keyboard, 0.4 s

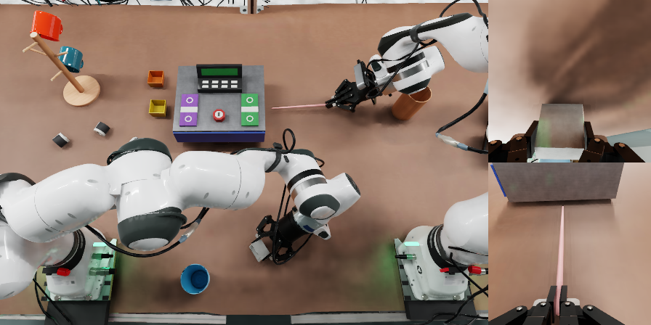R 295 993 601, -75 66 -4, -2 4 100, 7. L 40 1004 97, -64 65 -40, 53 1 -84, 53. Camera 1033, -1 93 36, 100 1 0

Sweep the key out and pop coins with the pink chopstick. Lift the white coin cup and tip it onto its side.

R> a4 f11 x7 L> d1 f1 w1 x40
